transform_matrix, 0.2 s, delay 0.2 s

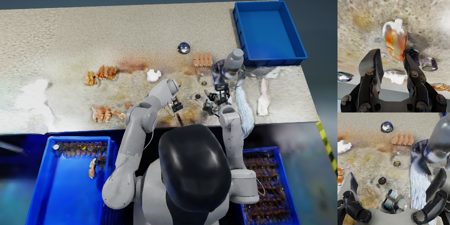R 555 -240 207, 96 15 -24, 15 -99 -3, 126. L 586 44 51, 28 2 -96, -44 89 -11, 38. Camera -42 47 1202, 41 0 -91, -4 -100 -1
right matrix: 0.246 0.146 0.958 0.555 0.005 -0.989 0.150 -0.240 0.969 -0.032 -0.244 0.207; gripper: 0.126
left matrix: -0.855 -0.437 0.279 0.586 -0.450 0.893 0.020 0.044 -0.258 -0.108 -0.960 0.051; gripper: 0.038

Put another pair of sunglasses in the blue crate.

left matrix: -0.851 -0.447 0.275 0.592 -0.459 0.888 0.023 0.044 -0.255 -0.107 -0.961 0.027
